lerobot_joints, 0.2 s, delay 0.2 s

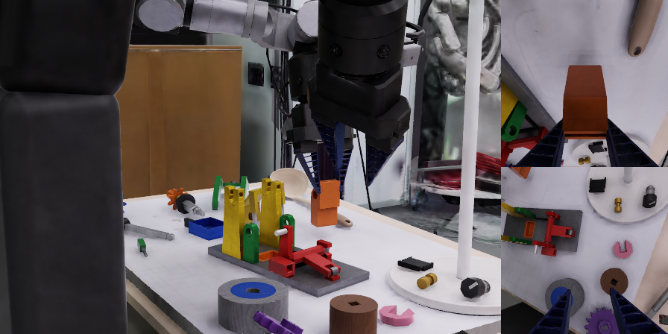R joints -6 -93 39 -136 -58 29 -55, 249 -226 203, 33 42 -84, 40 -87 -28, 43. L joints -53 23 -32 -50 59 76 -16, 437 98 92, -3 -26 -96, 100 -7 -1, 40. Camera -261 -909 385, 47 86 -21, 88 -48 0
{"right_j1.pos": -6.4, "right_j2.pos": -93.1, "right_j3.pos": 38.8, "right_j4.pos": -135.8, "right_j5.pos": -57.8, "right_j6.pos": 29.1, "right_j7.pos": -55.1, "right_grip.pos": 41, "left_j1.pos": -53.5, "left_j2.pos": 22.8, "left_j3.pos": -32.1, "left_j4.pos": -49.8, "left_j5.pos": 59.2, "left_j6.pos": 75.8, "left_j7.pos": -15.8, "left_grip.pos": 39}

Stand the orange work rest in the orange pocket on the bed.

{"right_j1.pos": -6.4, "right_j2.pos": -93.1, "right_j3.pos": 38.8, "right_j4.pos": -135.8, "right_j5.pos": -57.8, "right_j6.pos": 29.1, "right_j7.pos": -55.1, "right_grip.pos": 41, "left_j1.pos": -52.2, "left_j2.pos": 24.5, "left_j3.pos": -32.0, "left_j4.pos": -58.0, "left_j5.pos": 58.5, "left_j6.pos": 79.1, "left_j7.pos": -21.9, "left_grip.pos": 0}
